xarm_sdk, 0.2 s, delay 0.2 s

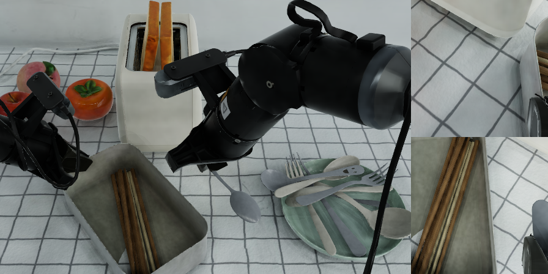R 394 17 126, 37 27 -89, 57 -82 -1, 10. L 452 199 56, 41 -53 -74, -79 -62 1, 2. Camera 12 30 520, 73 -2 -68, -1 -100 2
right.set_servo_cartesian([394.1, 16.8, 126.3, -179.2, -27.2, 34.4])
right.set_gripper_position(84)
left.set_servo_cartesian([452.3, 199.1, 56.1, 179.4, -42.2, -51.6])
left.set_gripper_position(18)

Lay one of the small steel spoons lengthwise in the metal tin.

right.set_servo_cartesian([404.0, 115.9, 97.7, -178.5, -32.5, 37.4])
right.set_gripper_position(0)
left.set_servo_cartesian([452.3, 199.2, 56.2, 179.4, -42.2, -51.6])
left.set_gripper_position(0)
